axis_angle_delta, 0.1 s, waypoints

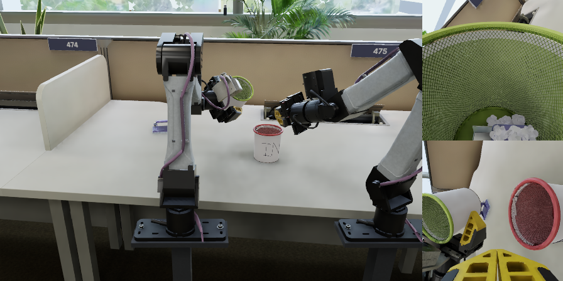R 334 -32 163, 81 46 -37, -21 -35 -91, 0. L 466 96 174, 64 -76 -14, -62 -41 -67, 84. Camera -703 160 536, 92 0 -40, 0 -100 0

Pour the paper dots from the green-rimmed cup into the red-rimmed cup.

right position: 1.7 0.7 2.2; rotation: 0.85 -0.40 -0.34 18.1
left position: 0.0 -3.2 1.5; rotation: 0.35 -0.82 -0.45 20.7; gripper: 7.8
